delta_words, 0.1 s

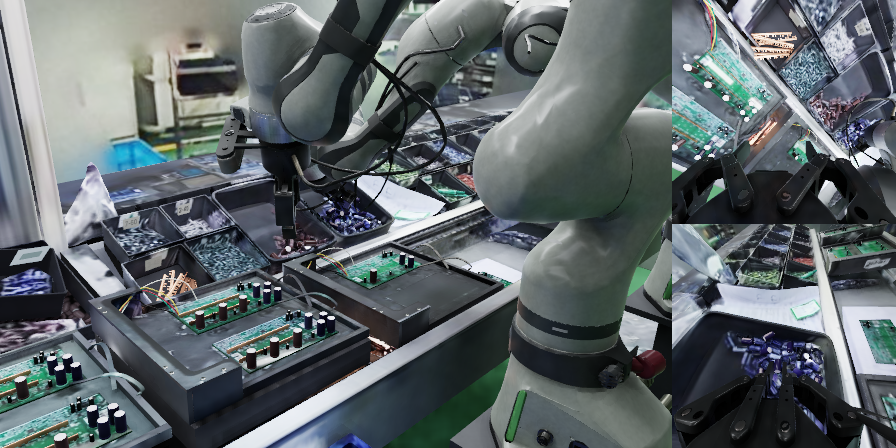R 17 464 1308, 35 73 58, 74 16 -65, 17. L -74 351 922, 2 94 34, 2 -34 94, 88. Camera 521, 0 36 93, 100 0 0

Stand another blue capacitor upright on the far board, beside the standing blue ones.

R right 2 down 6 away 6 tipaway 0 open 1
